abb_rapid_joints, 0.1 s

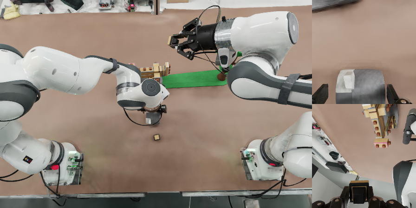R joints 55 -28 -2 -141 15 167 137, 347 -51 486, 40 69 -60, -91 24 -34, 30. L joints -32 19 -34 -131 28 145 -82, 213 42 68, 1 -1 -100, -8 -100 1, 86. Camera -94 18 1032, 35 1 -94, -1 -100 -1
T_ROB_R: MoveAbsJ [55.4,-27.9,-2.0,-141.0,14.6,166.6,137.4], vmax, fine, tool0;
T_ROB_R: g_MoveTo 30.3;
T_ROB_L: MoveAbsJ [-32.3,19.5,-33.9,-130.8,28.0,144.6,-82.0], vmax, fine, tool0;
T_ROB_L: g_MoveTo 86.0;

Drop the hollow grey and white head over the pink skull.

T_ROB_R: g_MoveTo 0.3;
T_ROB_L: MoveAbsJ [-32.6,21.1,-33.6,-129.8,28.2,144.7,-82.1], vmax, fine, tool0;
